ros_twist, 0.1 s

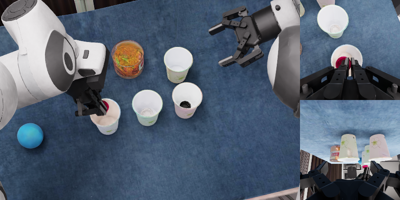R 558 -282 110, 1 87 -50, -100 1 0, 84. L 457 25 110, -22 -29 -93, -95 30 13, 5. Camera 22 -1 1038, 42 -9 -90, -21 -98 0

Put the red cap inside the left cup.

right_twist: {linear: {x: 0.000, y: 0.000, z: 0.000}, angular: {x: 0.00, y: 0.00, z: 0.00}}
right_gripper: {position: 0.085}
left_twist: {linear: {x: -0.008, y: -0.006, z: -0.034}, angular: {x: 0.00, y: 0.00, z: 0.00}}
left_gripper: {position: 0.000}
